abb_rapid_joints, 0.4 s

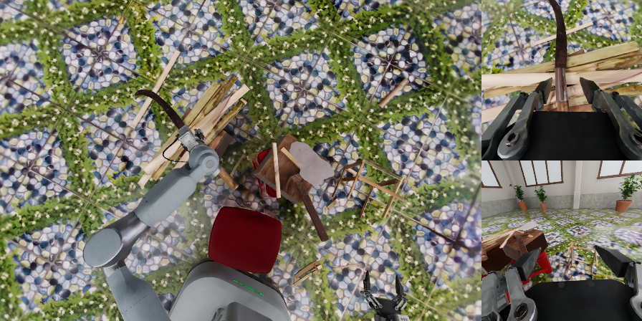R joints -100 61 70 135 41 -33 -24, 419 -316 542, 92 29 -28, 30 -95 0, 101. L joints -11 -29 56 -79 -139 -2 -76, 572 550 371, 25 51 -83, 91 -42 1, 54. Camera 509 282 1317, 6 2 -100, 44 -90 1
T_ROB_R: MoveAbsJ [-100.0,60.8,70.4,134.9,41.1,-33.5,-24.2], vmax, fine, tool0;
T_ROB_R: g_MoveTo 101.4;
T_ROB_L: MoveAbsJ [-11.5,-29.4,55.9,-78.5,-138.8,-2.1,-75.6], vmax, fine, tool0;
T_ROB_L: g_MoveTo 54.4;

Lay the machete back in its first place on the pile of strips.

T_ROB_L: MoveAbsJ [-11.1,-29.0,56.3,-77.1,-138.2,-2.3,-75.3], vmax, fine, tool0;
T_ROB_L: g_MoveTo 55.2;
